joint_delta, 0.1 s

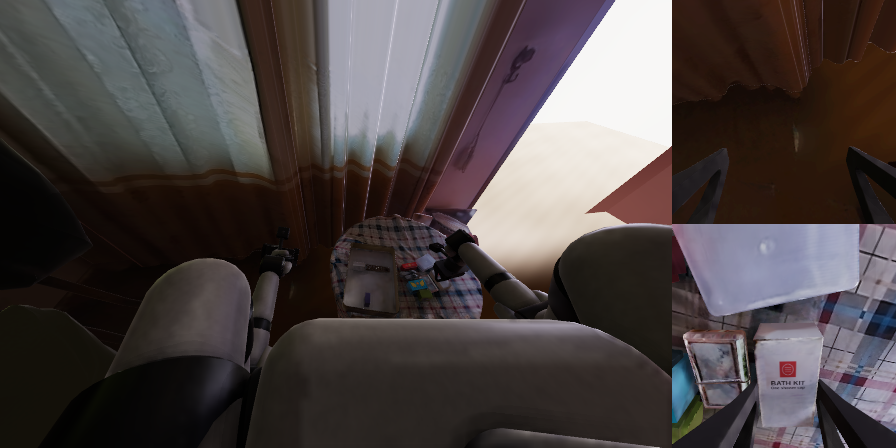R joints -7 32 -9 -84 -15 72 -46, 440 -367 30, -1 0 -100, 28 -96 -1, 41. L joints 17 16 2 -109 -4 42 -3, 529 283 78, 71 14 -69, -3 -97 -22, 89. Torso joints 508. Base. Camera 65 61 722, 70 0 -72, 0 -100 0

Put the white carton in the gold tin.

R500500501500500497501496 L500500500500500500500501 B500500500
